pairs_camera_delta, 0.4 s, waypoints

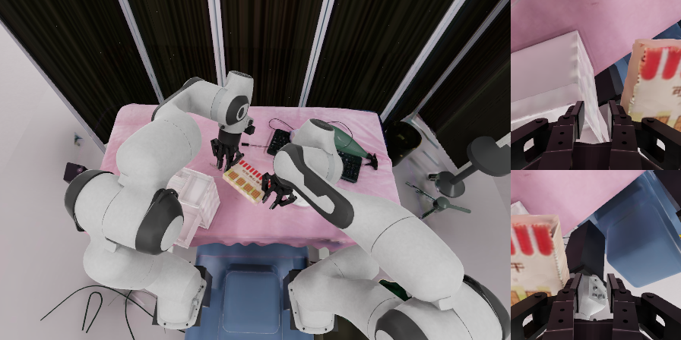R 49 106 919, -38 69 62, 74 63 -24, 25. L -113 -15 979, -22 80 55, 81 47 -36, 25. Camera 1159, 2 -48 -88

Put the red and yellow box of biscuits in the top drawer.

R: position x=-42 y=+4 z=-21 rotation rx=-0.4 ry=-2.8 rz=-0.7 grip=+1 | L: position x=-31 y=+24 z=-27 rotation rx=-1.8 ry=-1.4 rz=-2.2 grip=+1
